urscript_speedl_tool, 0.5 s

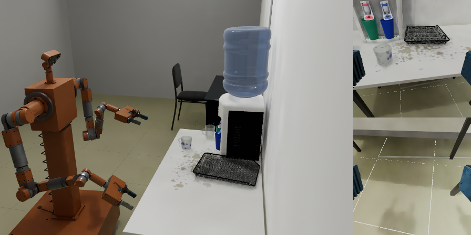R -239 1000 1429, 79 61 2, -5 9 -100, 88. L -221 712 1895, 91 23 -35, -37 0 -93, 88. Base. Camera 922, 0 34 94, 100 0 0

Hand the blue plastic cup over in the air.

speedl(in_tool([0.012, -0.036, -0.070, 0.09, 0.07, -0.01]), a=5) # right
rq_move(0) # right
speedl(in_tool([0.000, 0.000, 0.000, 0.00, 0.00, 0.00]), a=5) # left
rq_move(0) # left
set_base([0.000, 0.000, 0.000])
